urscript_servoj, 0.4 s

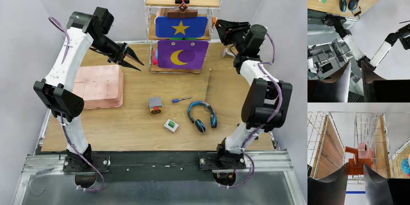R joints -12 97 68 30 -25 90, 519 -307 323, 97 23 0, 0 0 -100, 27. L joints -21 111 129 -94 44 -71, 291 47 328, -9 -71 -70, 74 -52 43, 18. Camera -167 -19 861, 49 2 -87, -1 -100 -2
servoj([-0.2038, 1.6888, 1.1806, 0.5184, -0.4395, 1.5657]) # right
rq_move(172) # right
servoj([-0.3677, 1.9444, 2.2448, -1.6425, 0.7646, -1.2405]) # left
rq_move(198) # left

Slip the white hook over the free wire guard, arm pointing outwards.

servoj([-0.2003, 1.6884, 1.1803, 0.5139, -0.4421, 1.5654]) # right
rq_move(55) # right
